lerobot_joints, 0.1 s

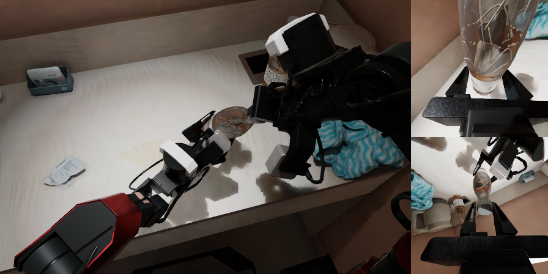R joints 23 101 -116 73 1 -140, 299 -197 243, 50 22 -84, 19 91 36, 31. L joints -57 139 -78 -56 6 26, 386 -157 94, 69 -72 -7, -64 -56 -52, 63. Camera 29 -45 654, 51 -10 -85, -20 -98 0
{"right_j1.pos": 22.9, "right_j2.pos": 100.8, "right_j3.pos": -115.6, "right_j4.pos": 73.4, "right_j5.pos": 0.7, "right_j6.pos": -140.1, "right_grip.pos": 31, "left_j1.pos": -57.3, "left_j2.pos": 139.2, "left_j3.pos": -77.6, "left_j4.pos": -56.2, "left_j5.pos": 5.8, "left_j6.pos": 26.5, "left_grip.pos": 62}

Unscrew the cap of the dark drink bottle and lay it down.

{"right_j1.pos": 22.5, "right_j2.pos": 101.1, "right_j3.pos": -117.1, "right_j4.pos": 74.7, "right_j5.pos": 1.2, "right_j6.pos": -141.1, "right_grip.pos": 0, "left_j1.pos": -57.3, "left_j2.pos": 139.2, "left_j3.pos": -77.6, "left_j4.pos": -56.2, "left_j5.pos": 5.8, "left_j6.pos": 26.5, "left_grip.pos": 22}
